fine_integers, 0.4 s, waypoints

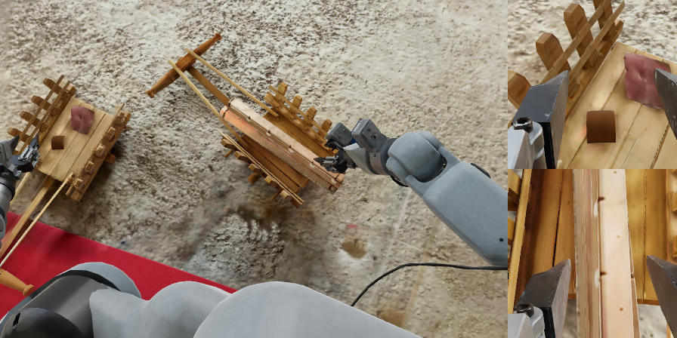R 476 44 202, 12 53 -84, 97 -24 -1, 44. L 218 716 212, 76 39 -53, 45 -89 0, 46. Camera 97 59 1196, 26 12 -96, 40 -92 0
47581,4423,20159,-21356,-16778,-6228,4442,21793,71611,21226,-24913,-5952,-13890,4613

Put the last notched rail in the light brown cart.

47277,3366,21420,-21305,-16806,-6264,4534,21773,71638,21219,-24912,-5954,-13894,4720
